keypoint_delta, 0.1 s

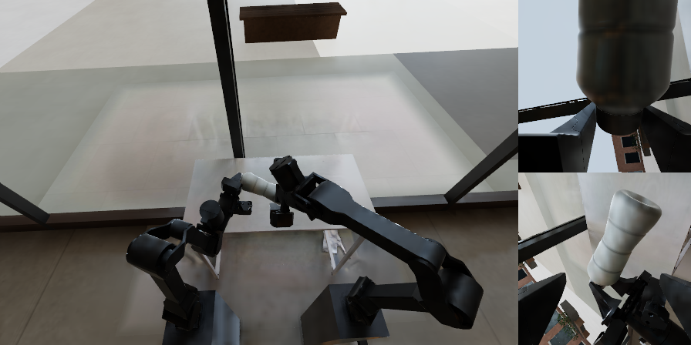R 25 564 390, -35 69 64, -7 66 -75, 86. L -92 621 476, 33 -8 94, -19 97 14, 34. Camera 845, -2 78 63, 100 3 0

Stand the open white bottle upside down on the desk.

R497501500502501502497500501 L494501499500489500492508504
